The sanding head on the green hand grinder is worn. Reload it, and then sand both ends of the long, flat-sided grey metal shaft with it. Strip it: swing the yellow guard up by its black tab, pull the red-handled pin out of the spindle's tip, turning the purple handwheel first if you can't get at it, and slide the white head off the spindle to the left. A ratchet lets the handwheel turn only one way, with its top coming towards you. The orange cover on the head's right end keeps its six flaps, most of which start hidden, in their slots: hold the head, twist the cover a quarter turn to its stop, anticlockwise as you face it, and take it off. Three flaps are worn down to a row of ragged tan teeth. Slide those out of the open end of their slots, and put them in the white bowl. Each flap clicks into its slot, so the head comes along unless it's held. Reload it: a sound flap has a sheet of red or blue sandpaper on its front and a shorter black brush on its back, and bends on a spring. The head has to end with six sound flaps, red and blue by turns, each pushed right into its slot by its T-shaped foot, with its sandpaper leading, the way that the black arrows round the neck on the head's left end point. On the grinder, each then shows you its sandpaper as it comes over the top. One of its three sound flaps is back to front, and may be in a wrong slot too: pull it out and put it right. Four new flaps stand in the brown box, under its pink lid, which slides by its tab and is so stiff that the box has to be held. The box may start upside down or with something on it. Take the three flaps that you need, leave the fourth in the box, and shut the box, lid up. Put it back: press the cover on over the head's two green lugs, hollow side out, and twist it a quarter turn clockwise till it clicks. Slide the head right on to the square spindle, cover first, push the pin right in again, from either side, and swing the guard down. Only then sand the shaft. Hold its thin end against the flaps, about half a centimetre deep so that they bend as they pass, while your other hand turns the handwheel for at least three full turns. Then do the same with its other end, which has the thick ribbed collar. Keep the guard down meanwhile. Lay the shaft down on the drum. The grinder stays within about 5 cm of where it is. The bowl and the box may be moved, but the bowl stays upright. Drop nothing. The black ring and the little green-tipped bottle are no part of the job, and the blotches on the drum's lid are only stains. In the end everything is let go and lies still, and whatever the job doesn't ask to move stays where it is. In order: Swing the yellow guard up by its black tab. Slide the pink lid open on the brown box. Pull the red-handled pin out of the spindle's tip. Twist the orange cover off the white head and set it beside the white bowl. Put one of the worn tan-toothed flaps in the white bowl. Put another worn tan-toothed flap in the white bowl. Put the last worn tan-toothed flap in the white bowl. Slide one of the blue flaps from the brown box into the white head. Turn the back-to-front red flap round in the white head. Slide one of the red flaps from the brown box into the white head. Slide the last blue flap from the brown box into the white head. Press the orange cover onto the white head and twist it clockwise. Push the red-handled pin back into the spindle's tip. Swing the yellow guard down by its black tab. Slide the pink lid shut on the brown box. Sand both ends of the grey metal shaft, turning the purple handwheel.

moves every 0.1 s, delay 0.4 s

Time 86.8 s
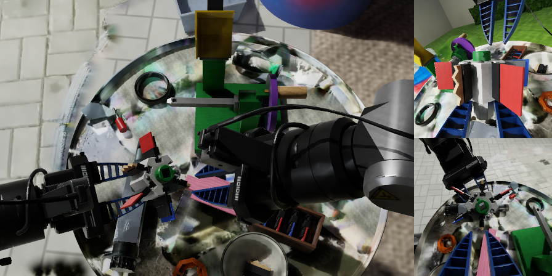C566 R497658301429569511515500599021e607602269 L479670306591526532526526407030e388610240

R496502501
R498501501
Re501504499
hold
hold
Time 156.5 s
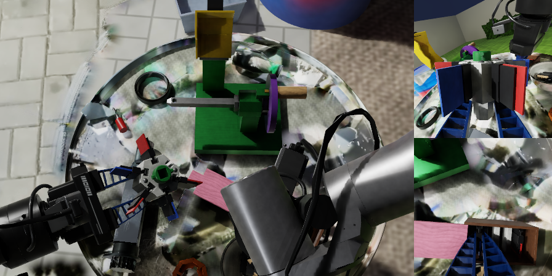C566 R527690299513593533593500463008e571585284 L480671307591509541537526411030e390622235

R500472502
R499471502e503476492
R499482502504522508492e503486495
R499492503507544516492
R501498500507549518492
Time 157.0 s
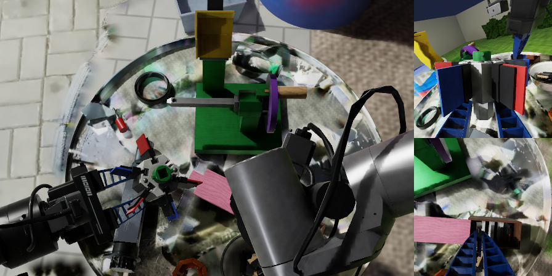C566 R527677299514593533593500463008e574577282 L480671307591509541537526411030e390622235

R501499500507549517492
R500500499507549517492
R500500499508549518492
R500500498507549518492e499498500
R500499499507549517492e496496499
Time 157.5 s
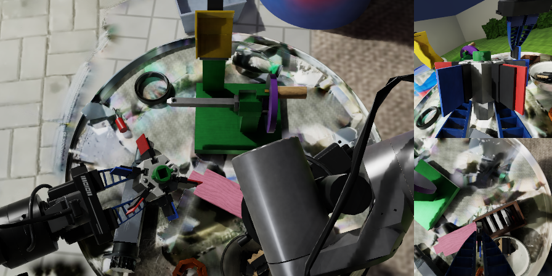C566 R526672300514593533551522417008e576573281 L480671307591509541537526411030e390622235

R501498501508549517492
R500499500508549517492
R500500498507549517492
R498500499507548518492e494497500
R498500500507548518492e493494500
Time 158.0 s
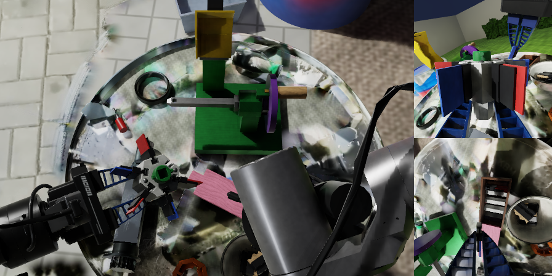C566 R527671300514593533453536419008e576574281 L480671307591509541537526411030e390622235

R501499501508550517492
R501499501508550517492
R499500500507549518492
R493495502501526513492e503491497
R488491504495504509492e508482493
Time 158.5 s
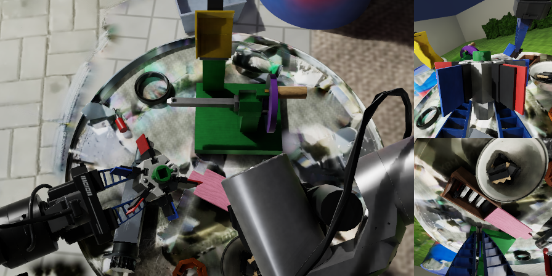C566 R527672299513593533401515499008e574575282 L480671307591509541537526411030e390622235

R485483511493500511492
R482481512492500513492
R479479513491500515492
R479480512490500515492
R479480513490501515492
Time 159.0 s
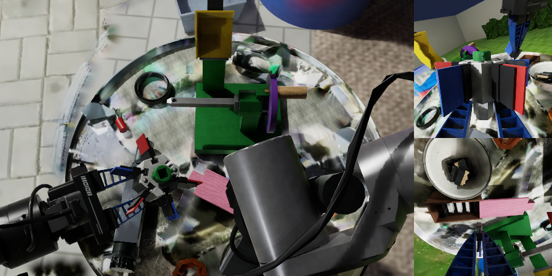C566 R523670299506596527412493548008e576574281 L480671307591509541537526411030e390622235

R479481512490501515492
R480481512490500515492
R480481512490500514492
R479480512490501514492
R478481510490500515492
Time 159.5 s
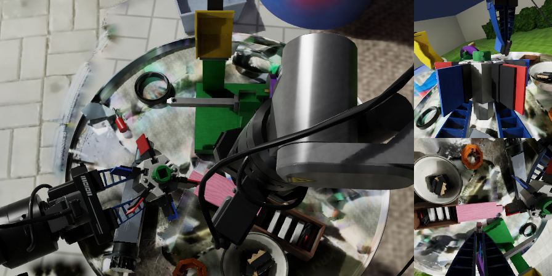C566 R512660304481598508415480548008e585575279 L480671307591509541537526411030e390622235

R479482510490500515492
R479483510489500514492
R484494508493500509492
R490504505497500504492
R493506501
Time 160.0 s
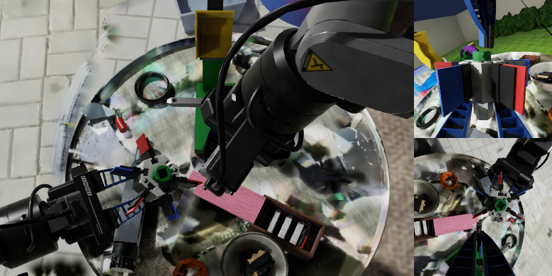C566 R501651308456589489421468551008e586581280 L480671307591509541537526411030e390622235

R493504502499500502492
R494504502
R495504501499500502492
R496503501
R496503501498500501492
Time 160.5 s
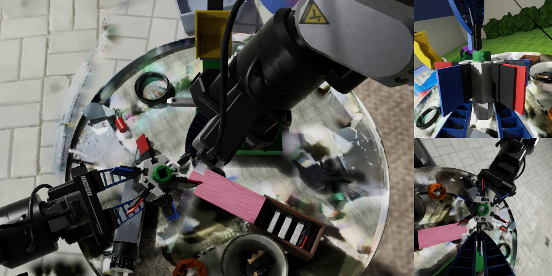C566 R495650311447583481424464554008e583587282 L480671307591509541537526411030e390622235

R496501501
hold
hold
hold
hold
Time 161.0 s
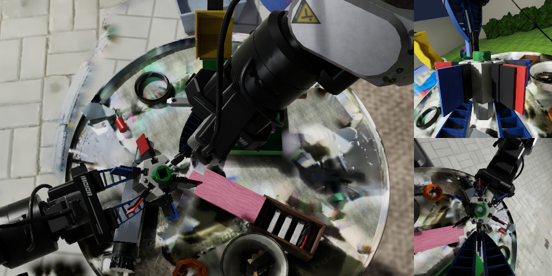C566 R492652312445581480425463554008e581589283 L480671307591509541537526411030e390622235

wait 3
R499500499501501501492
R498500499
R499502500
R499504502
R498506501
R499507501
R500505501
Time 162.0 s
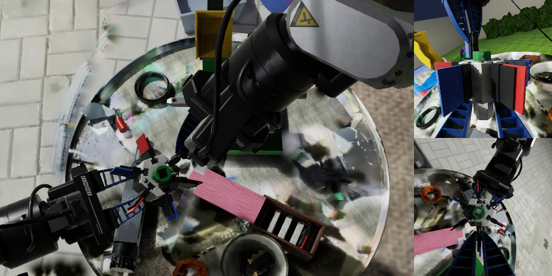C566 R491652311444581480425462554008e581590283 L480671307591509541537526411030e390622235

R500503501
hold
hold
R498507501
R496512502
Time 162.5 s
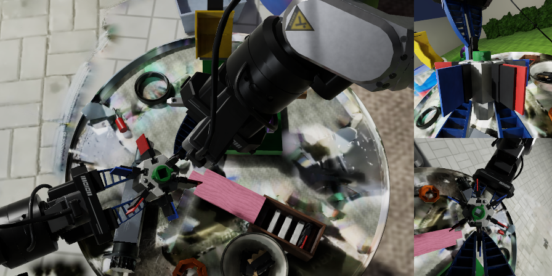C566 R491653312444581480425462555008e580591283 L480671307591509541537526411030e390622235

R497509501
R497508501
R497508502
R497509501
R498506501
R498505501
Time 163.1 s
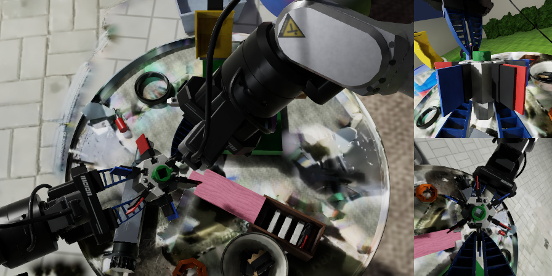C566 R489657312444581480425462555008e579592283 L480671307591509541537526411030e390622235

R498506501500499500492
R498506501
R498506501
R498506501
R499504501
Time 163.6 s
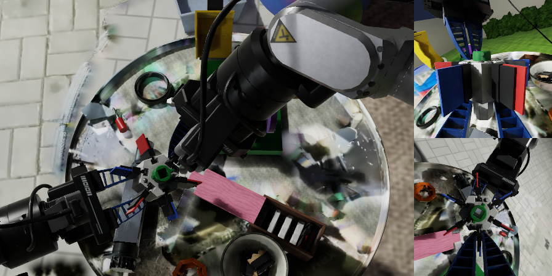C566 R488660313444581480425462554008e577594284 L480671307591509541537526411030e390622235

R500502500
hold
hold
hold
hold
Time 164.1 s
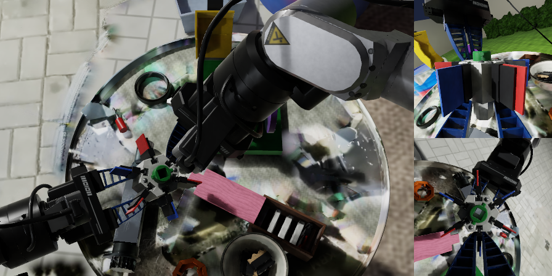C566 R487662313444581480425462554008e576595284 L480671307591509541537526411030e390622235

R500501500499500500514
R500501500499500500514
R500501500500500500511
L498502501
L499502501
L499502501
hold
R507485499
R514471497499499500500
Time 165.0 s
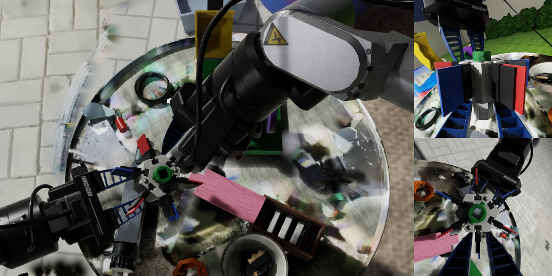C566 R487662313444580480425462554021e576595284 L480671306591508540537526411030e390622235

R511457492503495498500
R507453486506492495500
R501465478508488492540
R500481475509486491540
R500492472509485490538
R500496471509485490519
R499498475508487491507
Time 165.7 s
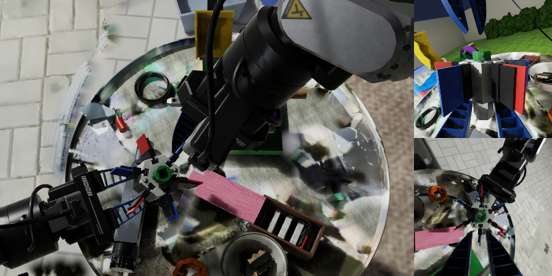C566 R492647308451584479419465546029e579586283 L480671307591509541537526411030e390622235

R499499479506489493500
R500500488510472500500
R500500496514454506500e501500500
R499499499514450509500e503503500
R500499500515450509500
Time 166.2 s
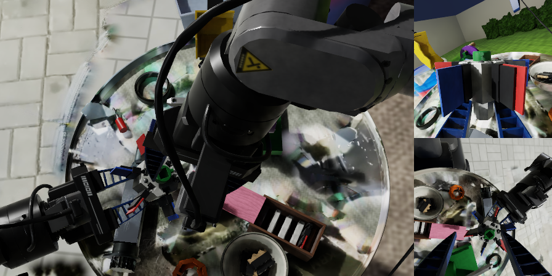C566 R492644296470594483406474521073e575577282 L480671307591509541537526411030e390622235

R500499493510468502500
R500499486505488496500
R498500479506489493500
R500502475508487491500e482475495
R500512473509486490500e479477495
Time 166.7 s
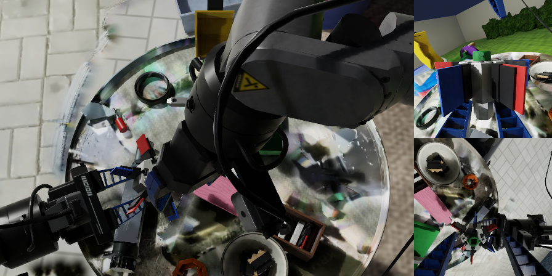C566 R493644294474595484424470442073e574577282 L480671307591509541537526411030e390622235

R501521475509486490500
R501515483504491494500
R500519490502494497500
R500529492503495497500
R501535487502495496500
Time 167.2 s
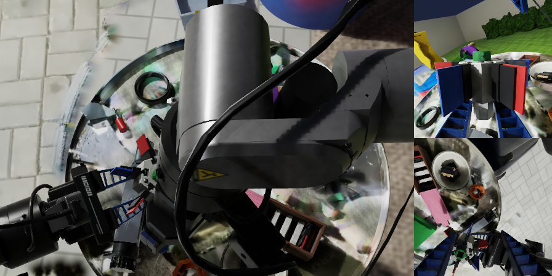C566 R493647283490599493436488424073e567571281 L480671307591509541537526411030e390622235

R501535490502496497500
R501536493501497498500
R501535493500498498500
R501535494500498498500
R501534495
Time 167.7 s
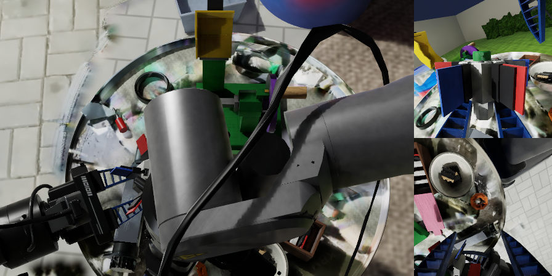C566 R493661278496600498444497418073e561573282 L480671307591509541537526411030e390622235

R501529495500499498500
R501522497
R500518498
R500515499
R500512499
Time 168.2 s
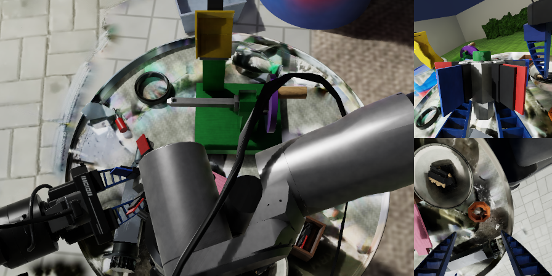C566 R493678276499600500446499416073e556581284 L480671307591509541537526411030e390622235

R500510500
R500508499
R499507499
R499507500500499500500
R500507500e500509501
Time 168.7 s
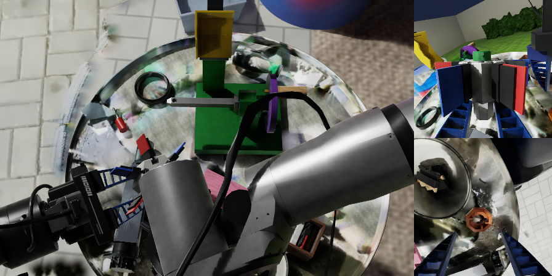C566 R493686275500600500447500415073e554586284 L480671307591509541537526411030e390622235

R500506499
R499503499
R498501500
hold
hold
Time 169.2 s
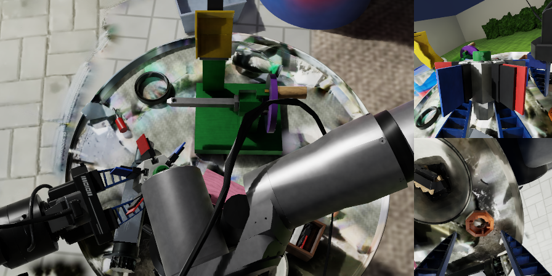C566 R494689275500600500447500415073e553588285 L480671307591509541537526411030e390622235

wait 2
R499508500
R499516500
R501521499
R501522499
R502514499
R502505499
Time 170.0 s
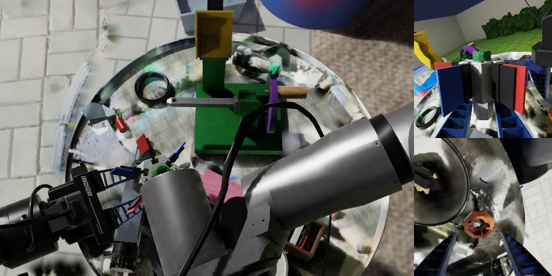C566 R493692275500600500447500415073e553590285 L480671307591509541537526411030e390622235

R500501500500499500460
R500500500500499500460
R500500500500500499460
R500500500500500499460
R500500500500500500460
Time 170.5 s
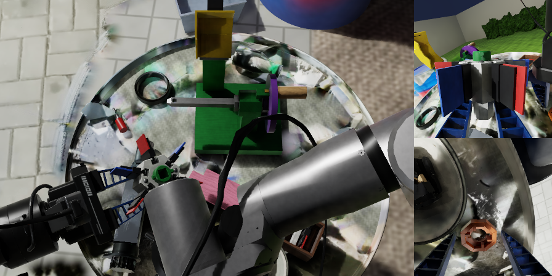C566 R493699275500600500448500415066e552595285 L480671307591509541537526411030e390622235

R500500500500500500460
R501484500
R501467500
R498450505501501502490e515477501
R498443507501502503490e518474499
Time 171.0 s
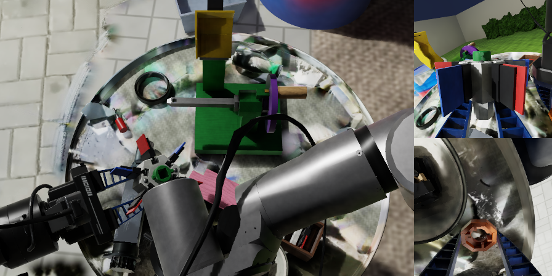C566 R493699275500600500448500415056e552594285 L480671307591509541537526411030e390622235

R497440509501505504490
R497440512501506505490
R496446519501509508490
R496451526501513510490
R497463529501516511490
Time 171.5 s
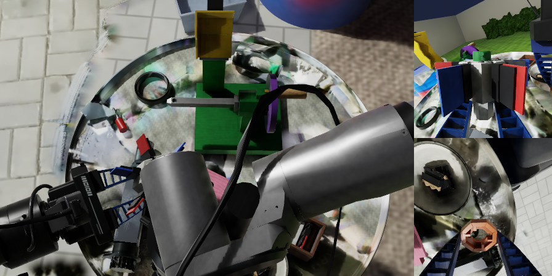C566 R493679276499600499445499416056e557585285 L480671307591509541537526411030e390622235

R496471530501517512490
R497481529500516512490
R497486529500516512490
R498489527500515511490
R498490522500512509490
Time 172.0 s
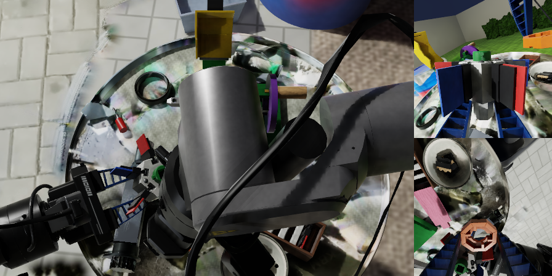C566 R491655287483599502430489430056e569575282 L480671307591509541537526411030e390622235

R499492518500510507490
R499494511500506504490
R498501507500503502490
R495505505500502502490
R496507503
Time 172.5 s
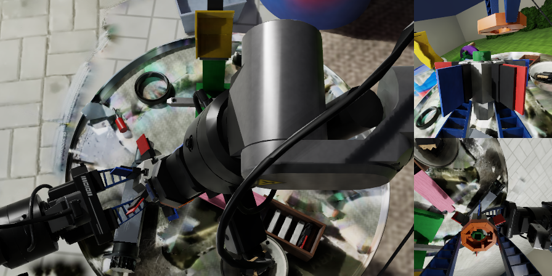C566 R489649299466594508418475449056e579576281 L480671307591509541537526411030e390622235

R497506503500502501490
R497505503
R497505502
R496505502499501501490
R497505503
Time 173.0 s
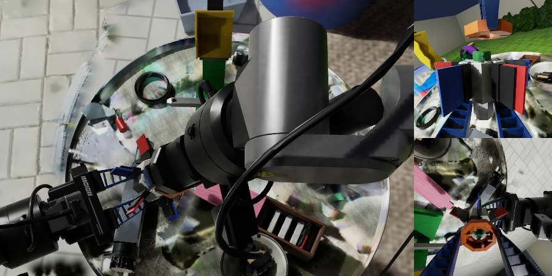C566 R488650303463592510416471454056e579577281 L480671307591509541537526411030e390622235

R499503501
hold
hold
hold
R499501501
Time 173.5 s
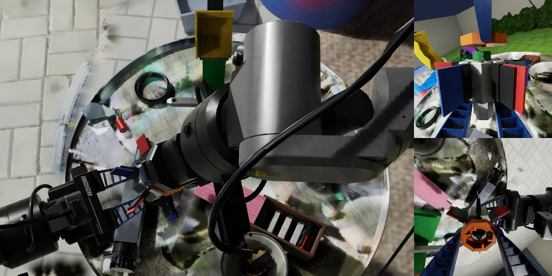C566 R486652304462592510416470455056e578579282 L480671307591509541537526411030e390622235

R498502502501500501490
R498502503
R500503501
R499503501
R499504501
R498504501
R499504501
R499504500
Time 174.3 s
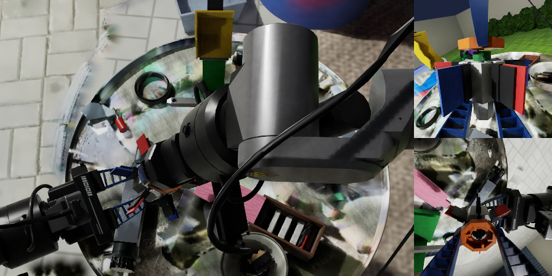C566 R485653305461591511416469455056e578580282 L480671307591509541537526411030e390622235

R499504501
R499503500
hold
hold
hold
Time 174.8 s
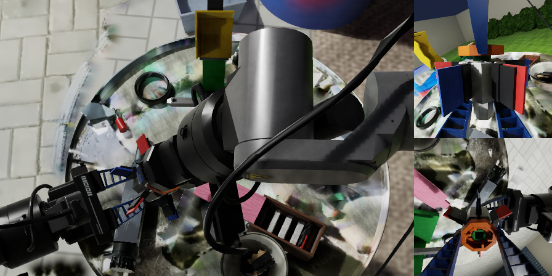C566 R484655305461591511416469455056e577581282 L480671307591509541537526411030e390622235

R499502500499500501490
R498505501
R498505501
R499503500
hold
R500501500492516502490
R500501500485533504490
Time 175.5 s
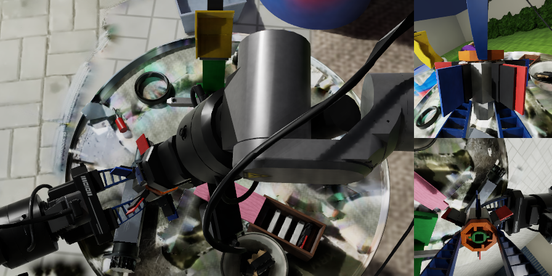C566 R484656305460591510416468455056e577582283 L480671307591509541537526411030e390622235

R500501500484537504490
R500500499484536504490 L501498500
R499500499484537504490e498508502 L501498500
R499500500483537504490e498510502
R498500499483537505490
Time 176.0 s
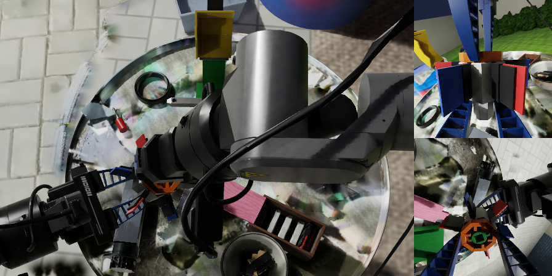C566 R484657305460591510409461489055e576582283 L480672307591509541537526411030e390622235

R499500500483537505490
R499500500484536504490
R499499500484537504490
R499499500491520502490e499507501
R498500500498504501490e500508501
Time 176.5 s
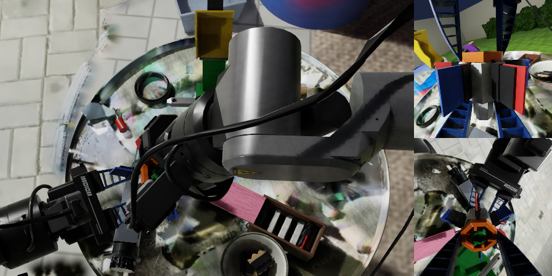C566 R484657305460591510432463563055e575584283 L480672307591509541537526411030e390622235

R498500500
hold
hold
hold
hold
